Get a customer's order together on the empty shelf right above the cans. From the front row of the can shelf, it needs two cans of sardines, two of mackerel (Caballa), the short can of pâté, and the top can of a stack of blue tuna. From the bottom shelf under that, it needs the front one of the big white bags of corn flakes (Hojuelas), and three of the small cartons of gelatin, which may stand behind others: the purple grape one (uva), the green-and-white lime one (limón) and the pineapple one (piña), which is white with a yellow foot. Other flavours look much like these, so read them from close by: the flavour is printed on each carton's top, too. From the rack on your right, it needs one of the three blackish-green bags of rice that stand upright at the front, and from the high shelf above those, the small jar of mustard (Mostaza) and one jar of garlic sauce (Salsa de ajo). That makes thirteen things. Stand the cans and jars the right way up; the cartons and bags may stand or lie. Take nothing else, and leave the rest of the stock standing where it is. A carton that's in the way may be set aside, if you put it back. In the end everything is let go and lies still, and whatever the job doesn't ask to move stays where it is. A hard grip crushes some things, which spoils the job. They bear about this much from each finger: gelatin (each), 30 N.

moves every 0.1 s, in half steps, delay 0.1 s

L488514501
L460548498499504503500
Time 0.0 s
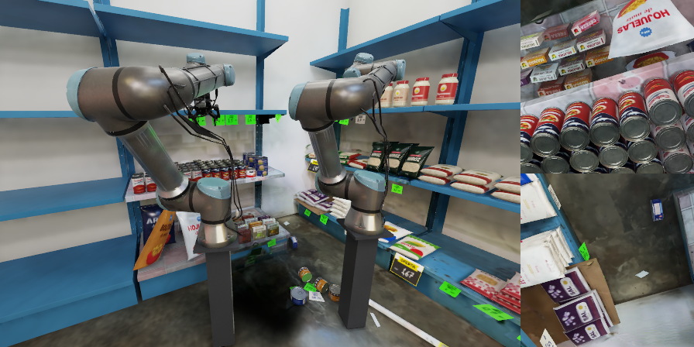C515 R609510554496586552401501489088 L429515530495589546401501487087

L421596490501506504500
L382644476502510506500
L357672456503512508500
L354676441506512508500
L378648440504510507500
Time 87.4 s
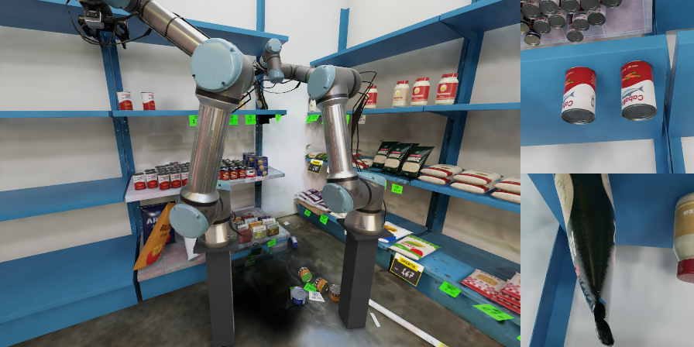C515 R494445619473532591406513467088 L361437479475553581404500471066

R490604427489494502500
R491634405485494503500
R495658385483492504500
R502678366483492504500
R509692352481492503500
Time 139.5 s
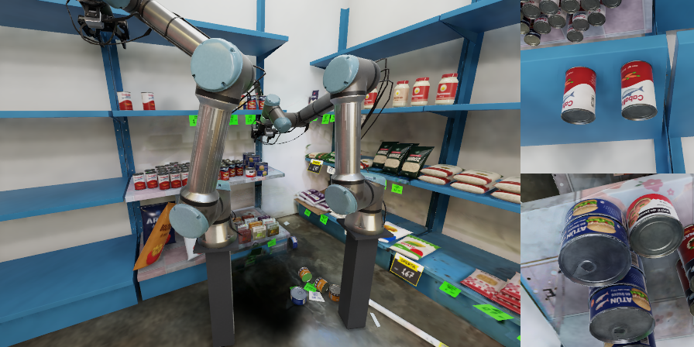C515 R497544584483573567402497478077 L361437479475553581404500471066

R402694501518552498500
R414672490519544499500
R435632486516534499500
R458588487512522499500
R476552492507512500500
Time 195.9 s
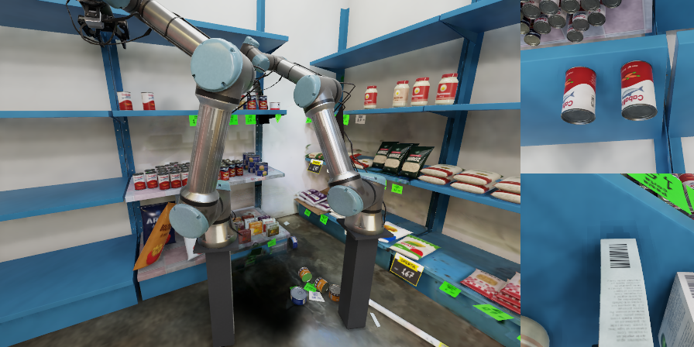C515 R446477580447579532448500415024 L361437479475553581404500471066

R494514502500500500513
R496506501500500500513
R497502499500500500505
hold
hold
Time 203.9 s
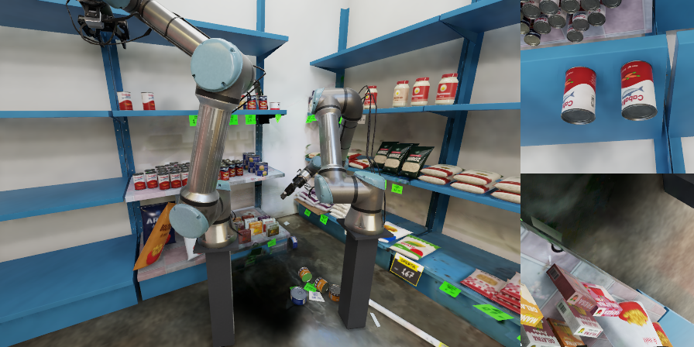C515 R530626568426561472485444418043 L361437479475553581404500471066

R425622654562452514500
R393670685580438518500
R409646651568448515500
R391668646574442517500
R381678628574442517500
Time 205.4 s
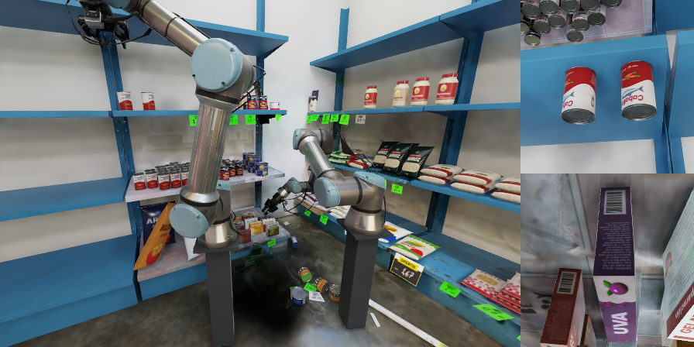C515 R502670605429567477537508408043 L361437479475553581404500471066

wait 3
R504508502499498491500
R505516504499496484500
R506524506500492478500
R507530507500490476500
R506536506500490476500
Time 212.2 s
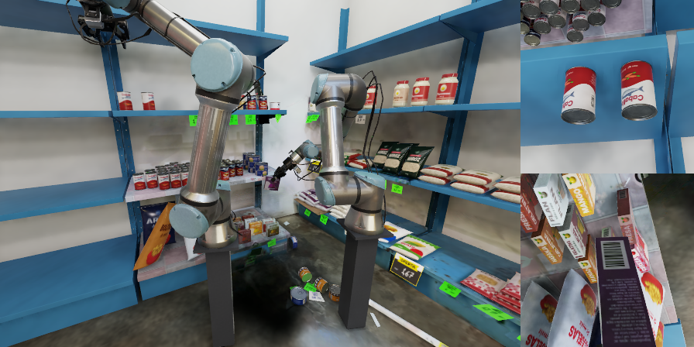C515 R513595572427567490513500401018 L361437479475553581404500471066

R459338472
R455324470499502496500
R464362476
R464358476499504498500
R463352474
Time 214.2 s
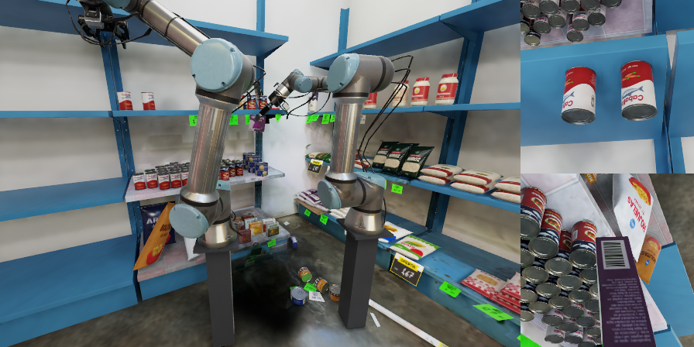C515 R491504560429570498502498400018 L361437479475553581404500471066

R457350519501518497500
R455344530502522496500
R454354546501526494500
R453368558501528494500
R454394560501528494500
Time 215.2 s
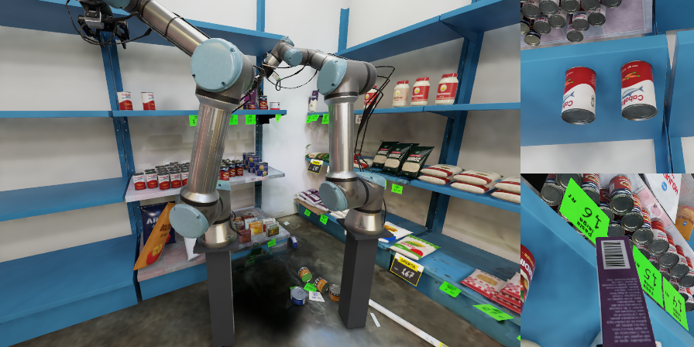C515 R479469572433573515478500402018 L361437479475553581404500471066

R469490533499516496500
R468494531499516496500
R468498531499516496500
R465502531499516496500
R465506531499516496500
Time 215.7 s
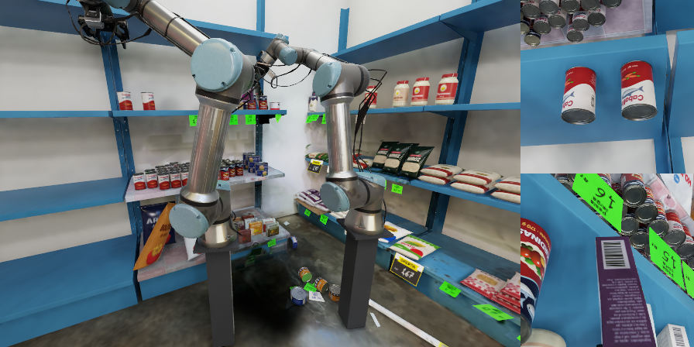C515 R475468576436574519471500404018 L361437479475553581404500471066

R464510529499516496500
R466512528498514497500
R465514526498514497500
R465516526498514497500
R466518525497514495500
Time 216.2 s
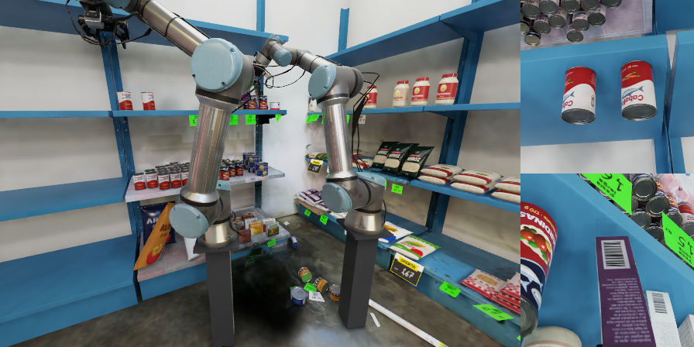C515 R470469580439576524463500407018 L361437479475553581404500471066

R466520525497514495500
R466520525498514494500
R468522524499514496500
R468524524499514496500
R470526523498512497500
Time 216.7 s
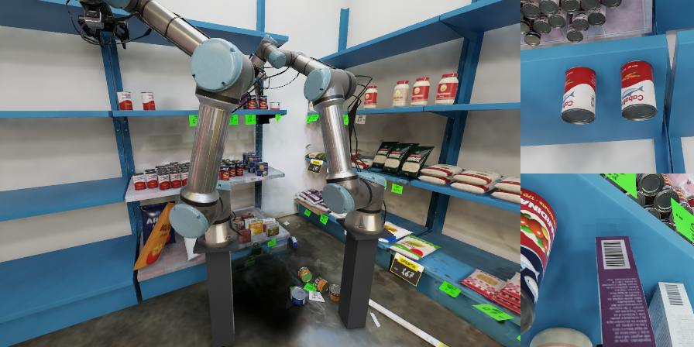C515 R465472584443577527457500410018 L361437479475553581404500471066

R471528522498512497500
R475530520498510497500
R477532516499508498500
R480530513499506498500
R485530510
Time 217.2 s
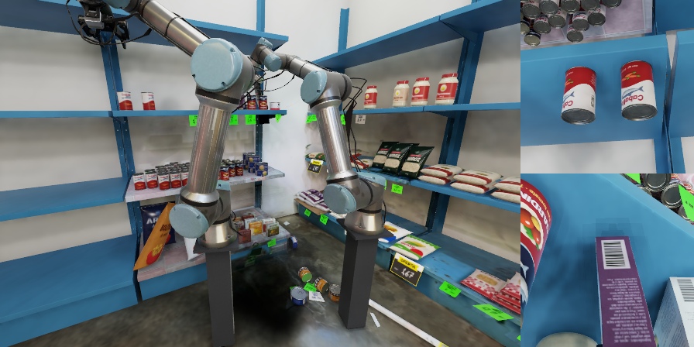C515 R462475586446578530451500413018 L361437479475553581404500471066

R488526508499502498519
R492520506499502498519
R495514503499500498519
R497510502499500498519
R496508501500500500509
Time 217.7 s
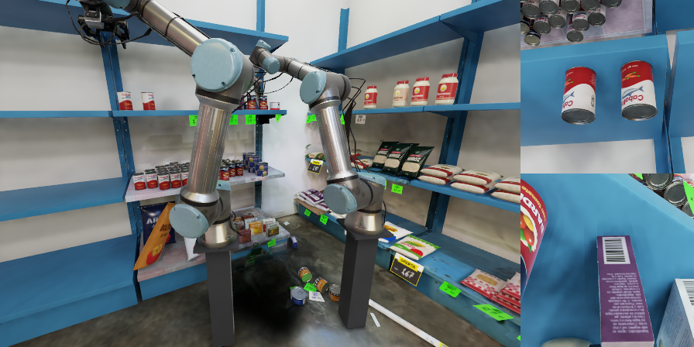C515 R460478587446579531450500413032 L361437479475553581404500471066

R497506499
R497506499
R498504501
hold
hold
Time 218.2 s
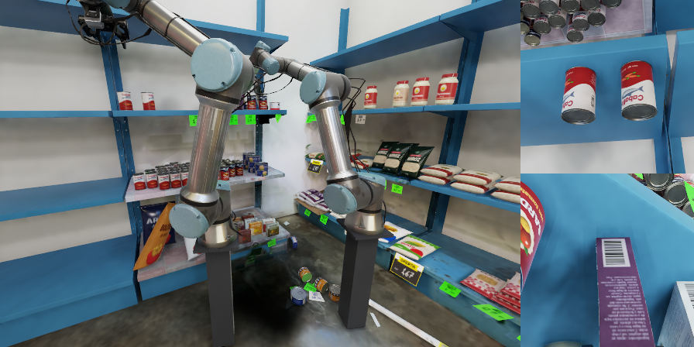C515 R460479588447579531450500413036 L361437479475553581404500471066

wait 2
R512480492
R524462486
R542442476503500505500
R556426469507502510500
R565420464511502517500
R571420459515502522500
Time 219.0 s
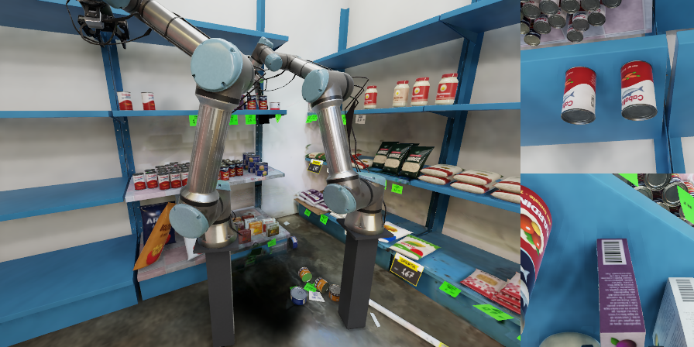C515 R464473585445577532450500413036 L361437479475553581404500471066

R566430463517502522534
R561440466516502520534
R544460475513502515534
R529474485508502512534
R516486492504500507524
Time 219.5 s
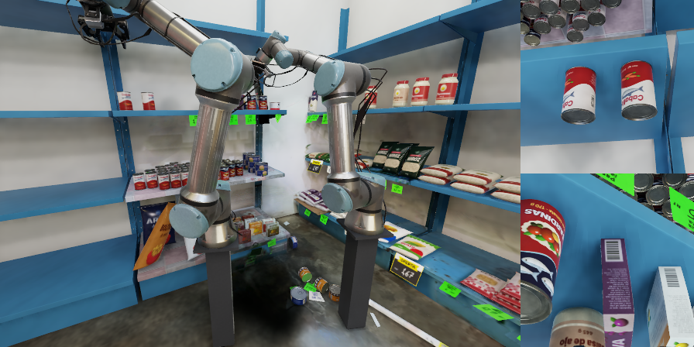C515 R473463580438569538449502414053 L361437479475553581404500471066

R509492496502500503510
R504496499
hold
hold
hold
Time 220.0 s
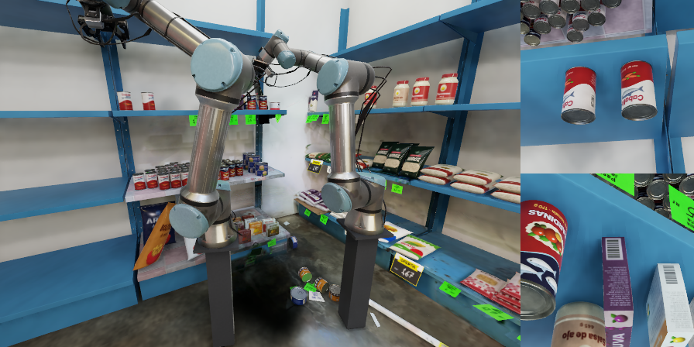C515 R474462579437567539449502414070 L361437479475553581404500471066

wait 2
R498506497
R491524487
R485548471499498503500
R476580451
R472608430499494506500
R470636409499494506500
R472656391500492507500
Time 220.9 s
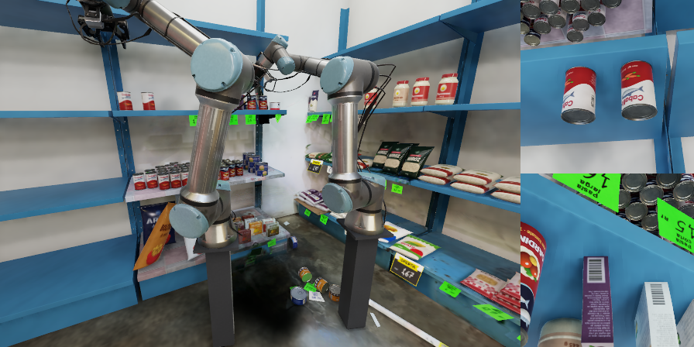C515 R472470575435566538450501414070 L361437479475553581404500471066

R478666378500492507500
R485668370500492507500
R493658372499492506500
R501638386499494506500
R503606411498496504500
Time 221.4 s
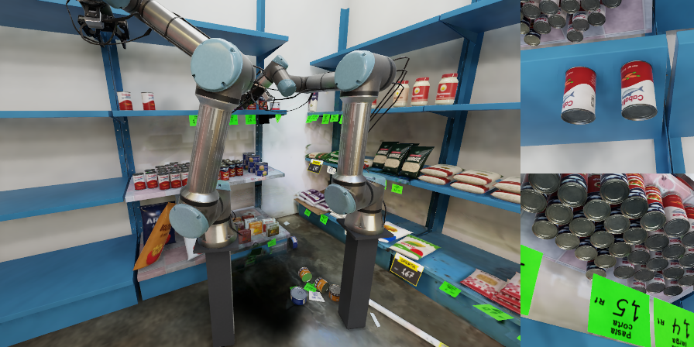C515 R469496556431564535454499411070 L361437479475553581404500471066

R503570440
R501542463
R501522480
R501510490
R500506493
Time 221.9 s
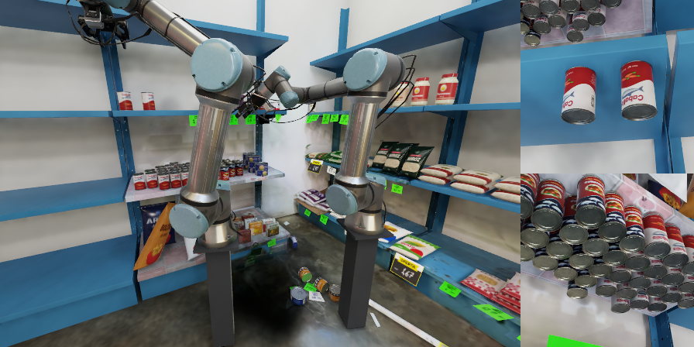C515 R470504549430563534455498411070 L361437479475553581404500471066

R499502496
hold
hold
R492516506500498500500
R473560518501494497500
R447628536499488496500
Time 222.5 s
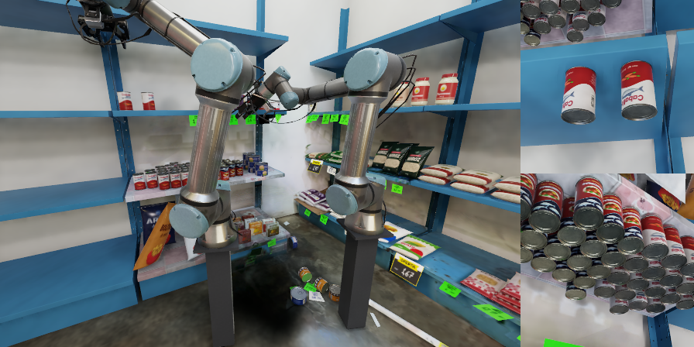C515 R469505548430563534455498411070 L361437479475553581404500471066

R420710546497480492500
R430688540498482494500
R421748536496476493500
R442692522497482495500
R436756512496476493500
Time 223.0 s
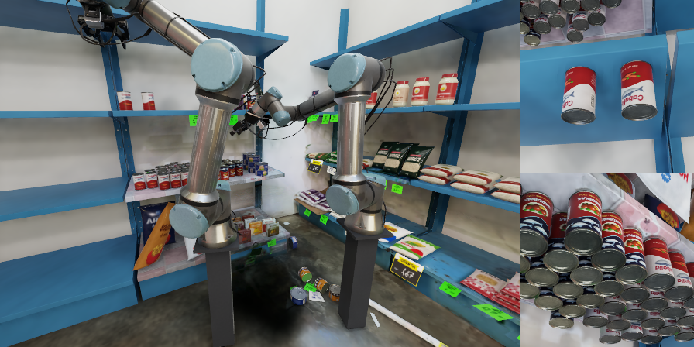C515 R460530554429565528462498407070 L361437479475553581404500471066

R453700505497482495500
R452768489496476493500
R465708487497482495500
R469768465496476493500
R480706467497482495500
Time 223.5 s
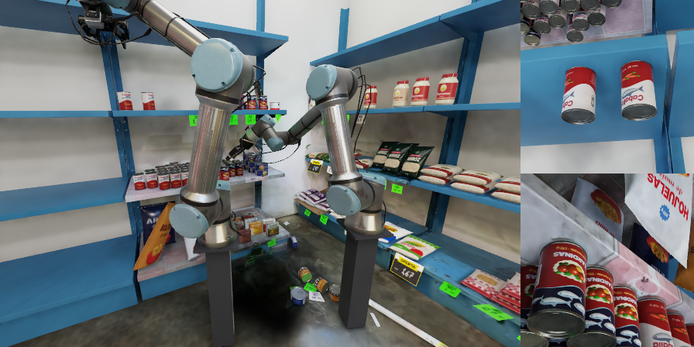C515 R451568554429568518473498404070 L361437479475553581404500471066

R488752446495476496500
R499776423495474496500
R503724433495478496500
R513726419495478496500
R519698417496480498500
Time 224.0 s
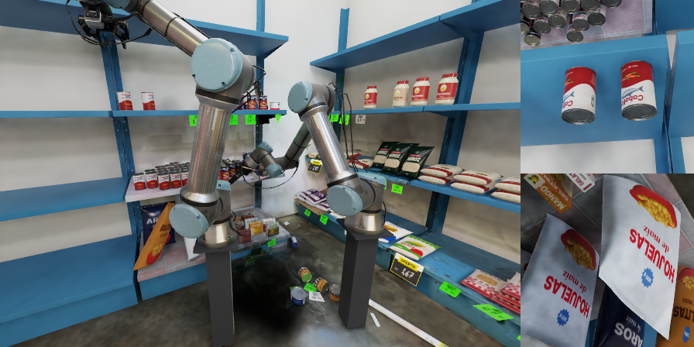C515 R450601546429570509484496401070 L361437479475553581404500471066

R520662429496484498500
R515614447497490499500
R509570467499494498500
R505538482
R503520491
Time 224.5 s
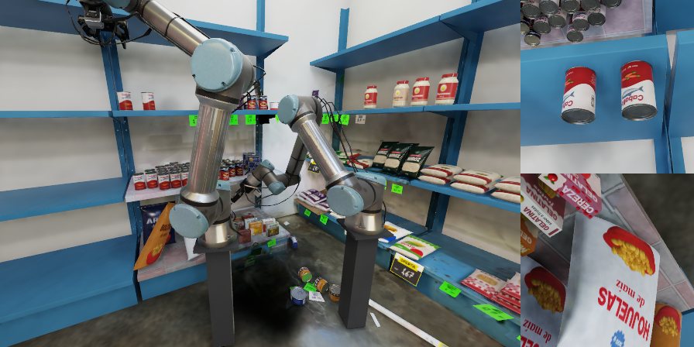C515 R452623537429571503491495401070 L361437479475553581404500471066

R502510496
R502506499
R500504500
hold
hold
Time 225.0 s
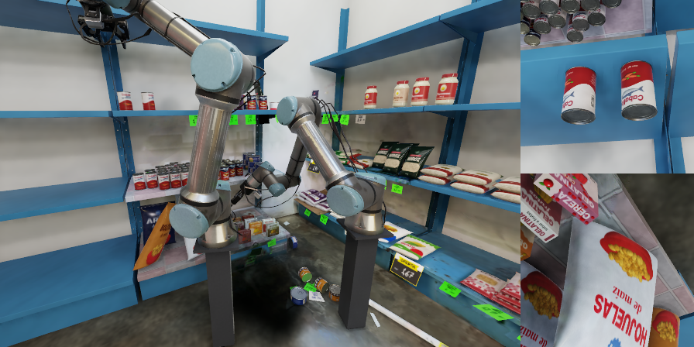C515 R453625536429571502491495401070 L361437479475553581404500471066

hold
hold
R485498517498500508500
R453500556492504524500
R421506601485506546500
R404514640479506565500
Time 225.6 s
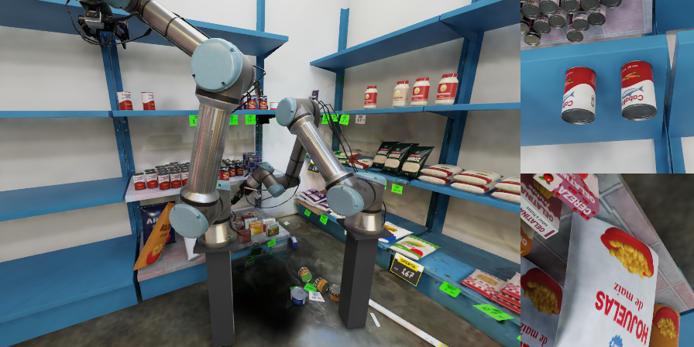C515 R450625538427568502491493401070 L361437479475553581404500471066

R411528651475502574500
R436538637477496573500
R466540603483492560500
R486532565489494541500
R497522536492494524500
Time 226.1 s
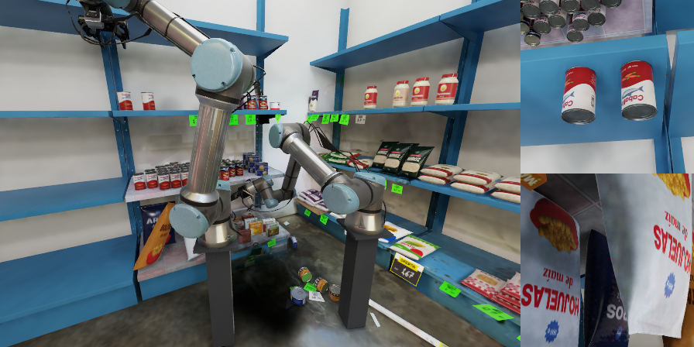C515 R438629559407537496496479402070 L361437479475553581404500471066

R502512518496498512500
R503506508497498507500
R503502505
hold
hold
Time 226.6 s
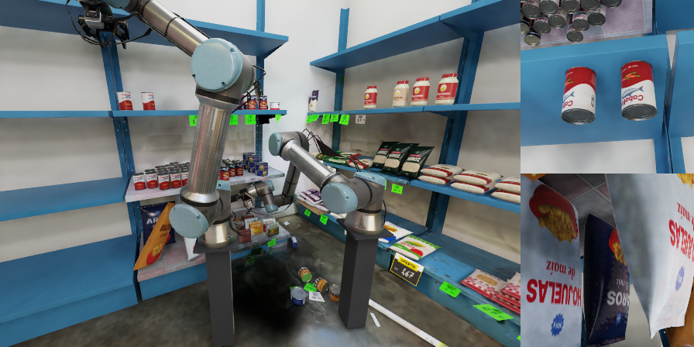C515 R438631561405532494499477403070 L361437479475553581404500471066

hold
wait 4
R496504491501496502500
R492510484501490504500
R488514475500484507500
R484518470500480507500
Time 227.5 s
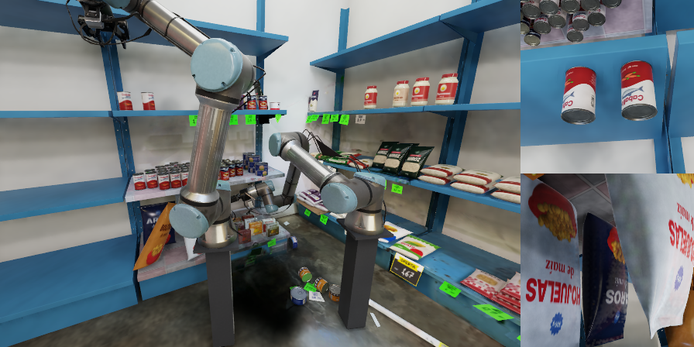C515 R438631561405531492500477403070 L361437479475553581404500471066

R480520467499478510500
R478520467499478510500
R476520468498480508500
R476520468498480508500
R474520469498482508500
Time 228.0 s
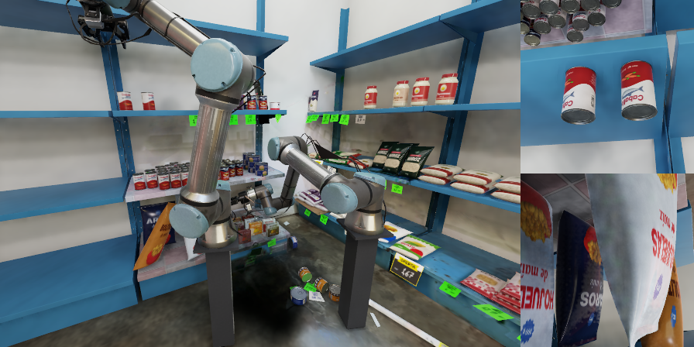C515 R435634557405526482512478403070 L361437479475553581404500471066

R473518470500484507500
R471518471499486506500
R469518472499486506500
R466516475499488506500
R466516475498488504500
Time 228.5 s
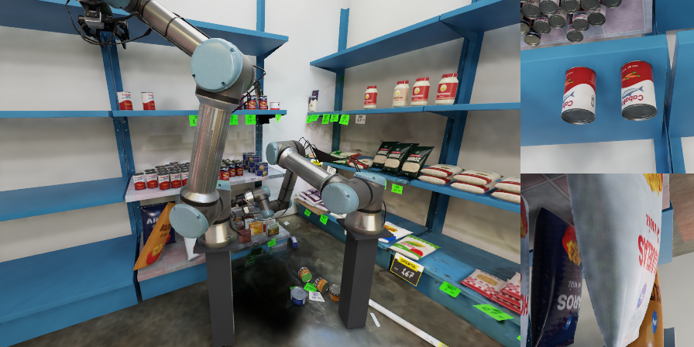C515 R431636553406523475520478405070 L361437479475553581404500471066

R465516477498490504500
R464516479498492504500
R462514480499494503500
R462514480
R463512481
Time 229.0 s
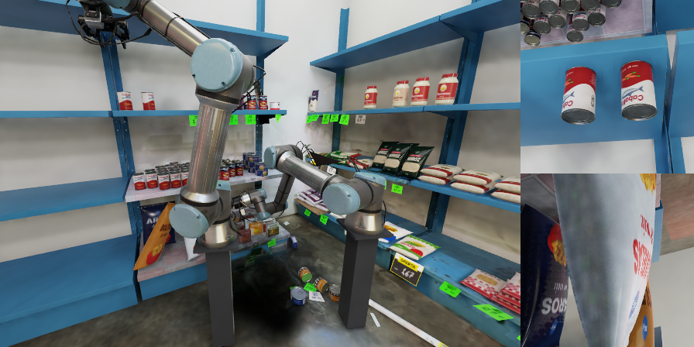C515 R425639549407521470525477406070 L361437479475553581404500471066

R466512485500496500500
R469510487
R473508489
R480508492498498501460
R487506495498500501460
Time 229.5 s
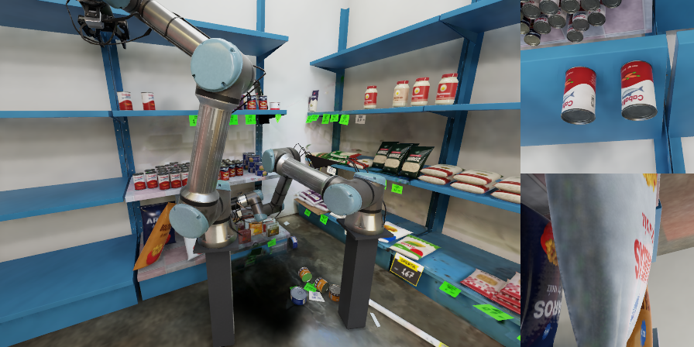C515 R421640548407521469527478406070 L361437479475553581404500471066

R492504496498500501460
R496502498
R498502497500500500460
R499502498500500500460
R499502498500500500468
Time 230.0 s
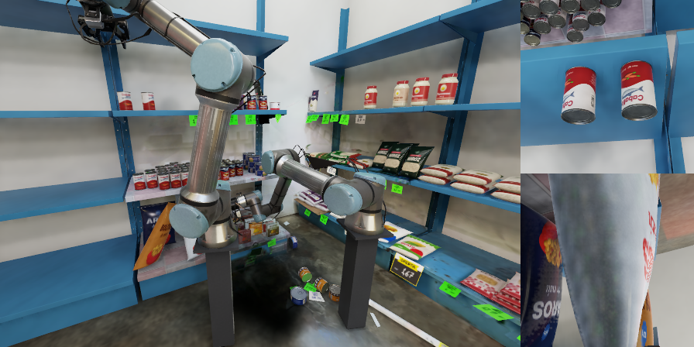C515 R420640547407520469527477406031 L361437479475553581404500471066

R499502498500500500470
R499500498500500500476
R500500500500500500483
R500500500500500500484
R500500500500500500484
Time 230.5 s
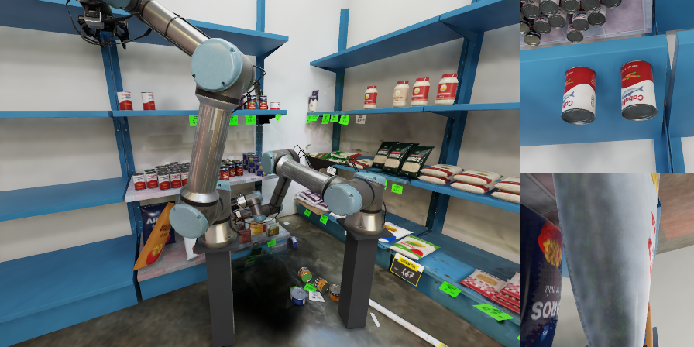C515 R420640547407520469527477406016 L361437479475553581404500471066

R500500500500500500485
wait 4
R504488495502498499490
R508478487
R513456477502498496490
R516434467502498496490
R519408453504500495490
R521392442504500495490
R524372428503504493490
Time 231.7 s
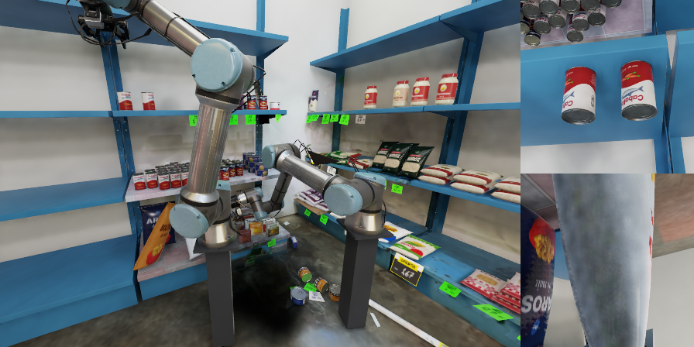C515 R422634543408522468527477406015 L361437479475553581404500471066

R526356417503508493490
R523360419503510493490
R521368423501512494490
R515402444501510494490
R511434463501506497490
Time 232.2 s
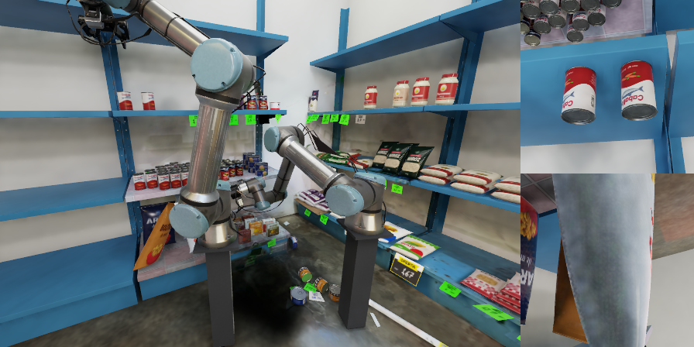C515 R425615532408526472522478405015 L361437479475553581404500471066

R505462479
R503478491
R501486494
R501490497
R500492500
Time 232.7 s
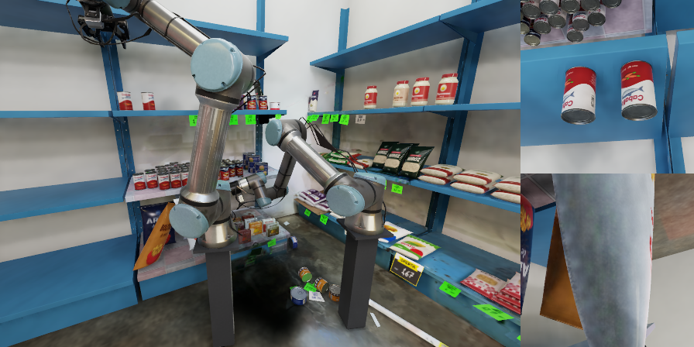C515 R426609529407527474520477405015 L361437479475553581404500471066

R500496500
hold
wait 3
R500472493498500501490
R498444487497502502490
R499398477495502503490
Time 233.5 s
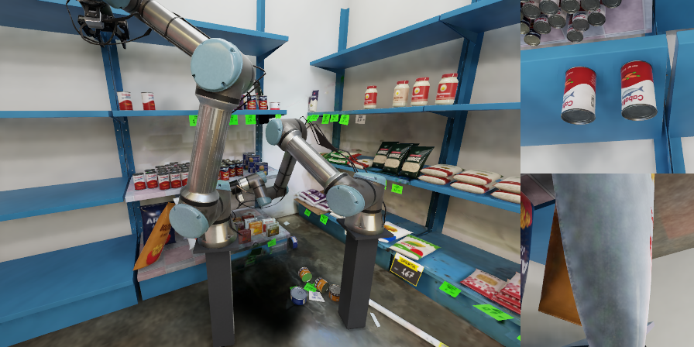C515 R426608528407527474520477405015 L361437479475553581404500471066

R498360468494502506490
R497334463493504507490
R498318461493504507490
R498356468493504504490
R498352468493504504490
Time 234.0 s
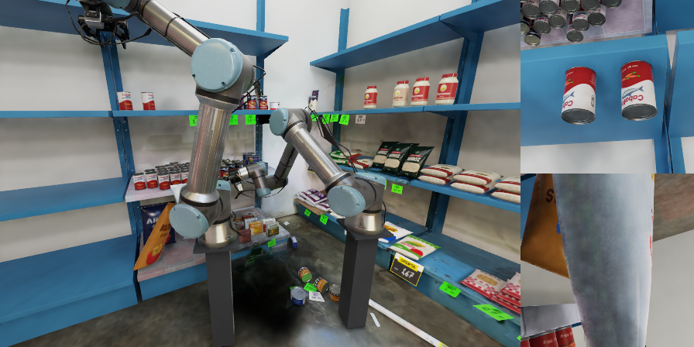C515 R426587524406523474520475405015 L361437479475553581404500471066

R498348468492504506490
R499332467492504506490
R498318465493504507490
R499356474493502504490
R499352474493502504490
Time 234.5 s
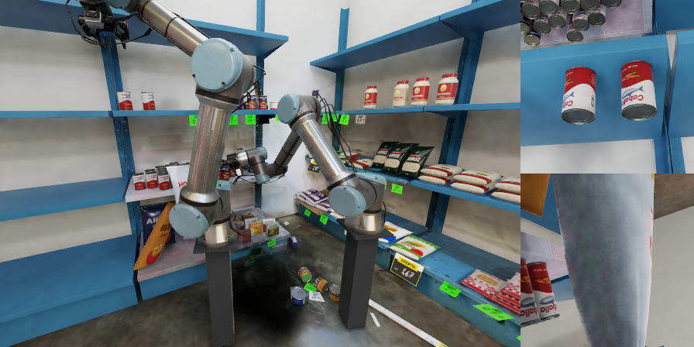C515 R425561519405519475519472406015 L361437479475553581404500471066

R499348474493502504490
R499330474492504506490
R498314475493504507490
R498354479494504506490
R498350482494504506490
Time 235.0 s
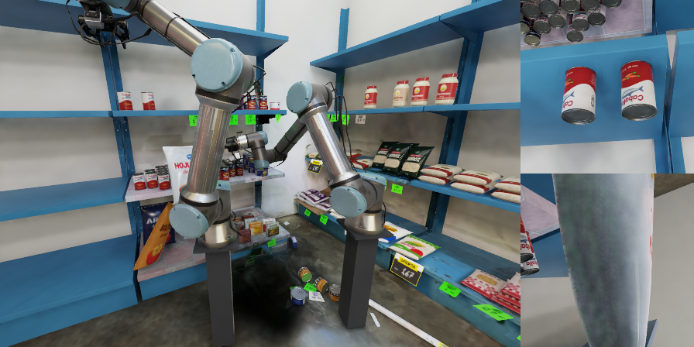C515 R425540515404516476518470407015 L361437479475553581404500471066

R499344484493504504490
R500328486493504504490
R500312486493504504490
R501352490495502503490
R500348493495502503490
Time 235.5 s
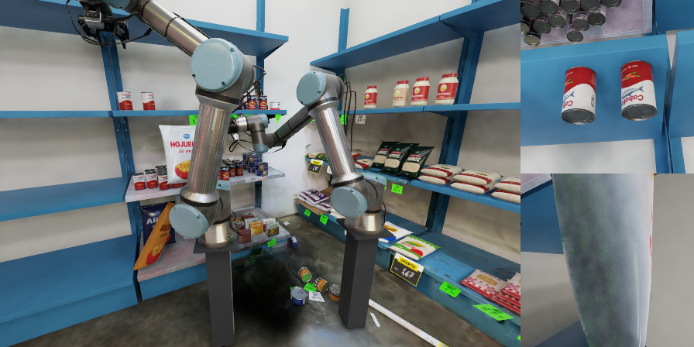C515 R425515513403512477518467407015 L361437479475553581404500471066

R499342496495502503490
R501326502493502504490
R502312506493502504490
R502352506495502503490
R503348512495502503490
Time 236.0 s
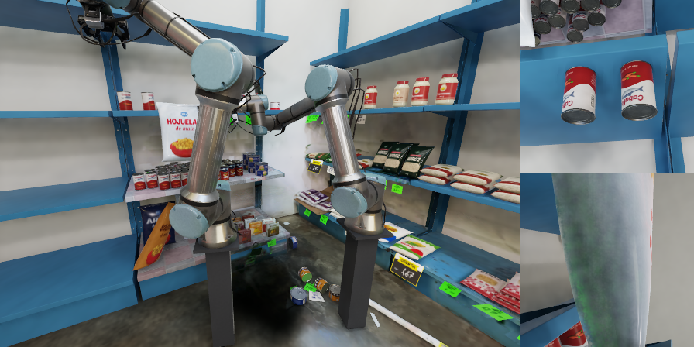C515 R425491513403510478518465408015 L361437479475553581404500471066

R503344519
R505330533497502502490
R506318544
R506356537
R507356550496502501490
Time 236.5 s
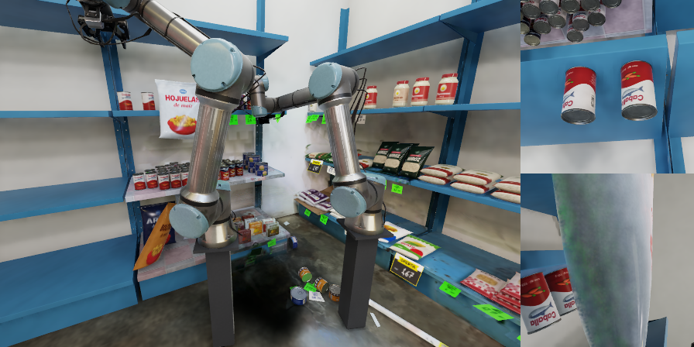C515 R425464517403508478517463409015 L361437479475553581404500471066

R507356560
R508346577
R505340590497504499490
R505376572
R504374577502508499490
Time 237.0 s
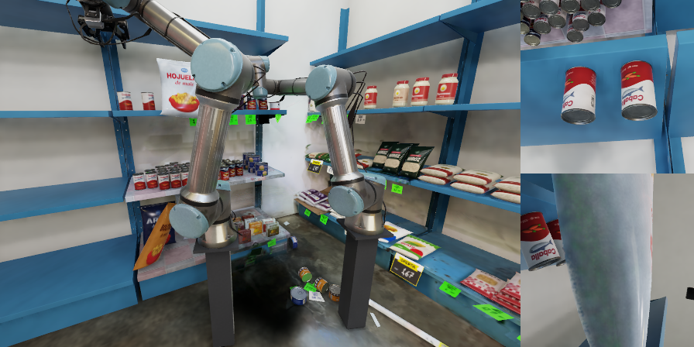C515 R426442527402507479517462409015 L361437479475553581404500471066

R503372583502512499490
R499374592506522498490
R497376599506530498490
R494402588508534497490
R492428578509536499490
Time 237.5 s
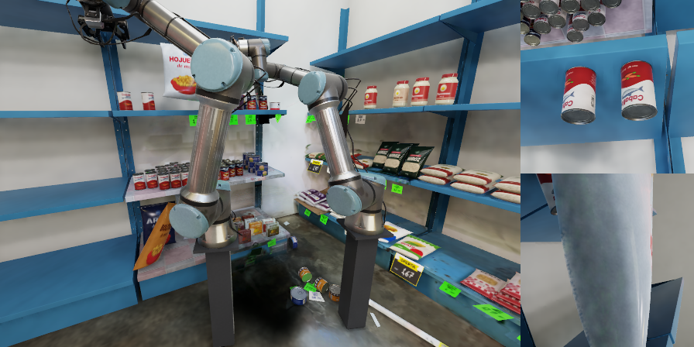C515 R426423539401508489508464407015 L361437479475553581404500471066

R489458566511540498490
R485480556512542497490
R482498548512544497490
R481506544512544497490
R481510539512542497490
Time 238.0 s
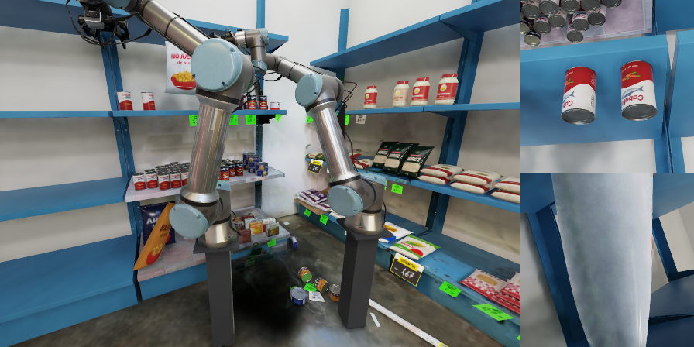C515 R424418548401509508490469406015 L361437479475553581404500471066

R479516541511538495490
R478518539510536493490
R480516535508530494490
R477520535507526496490
R477522535504522495490
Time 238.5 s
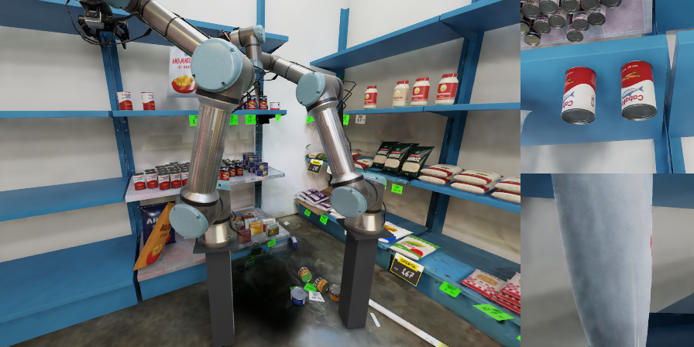C515 R421420553405511529469475408015 L361437479475553581404500471066

R475522534504518495490
R475522534502516496490
R474524532502512496490
R474524532502510496490
R472526531499510496490
